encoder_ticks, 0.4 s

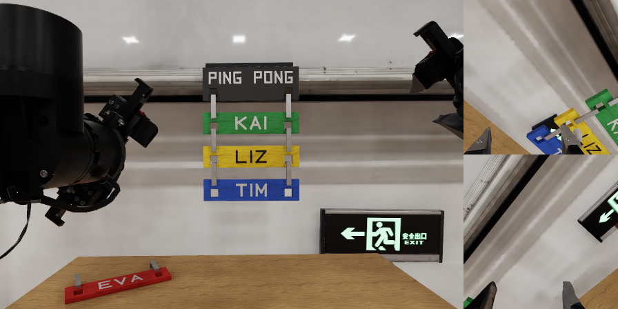R joints 11 70 14 56 14 51, 355 -271 173, 100 -4 -3, -5 -63 -77, 47. L joints -45 106 22 85 -45 -52, 342 125 108, 100 -1 -3, 2 -61 80, 47. Camera -34 -12 114, 100 1 -2, 1 -100 -1
2177,2841,2203,2687,2208,2630,47,1534,3259,2293,3011,1535,1451,47

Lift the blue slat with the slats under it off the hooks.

2200,2924,2244,2738,2225,2779,47,1469,3397,2431,3018,1470,1303,47
